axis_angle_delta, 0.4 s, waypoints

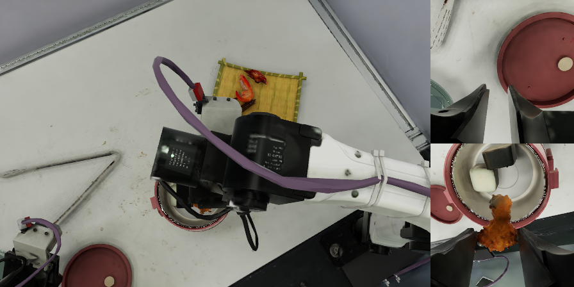R 222 -20 232, 25 11 -96, -43 -88 -21, 46. L 243 309 75, 30 -31 -90, -70 -71 1, 22. Camera 158 2 775, 23 -14 -96, -48 -88 1

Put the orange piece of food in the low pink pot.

right position: -0.2 0.5 -1.1; rotation: -0.44 0.90 -0.01 2.3; gripper: 4.0
left position: 0.0 0.0 0.0; gripper: 2.2
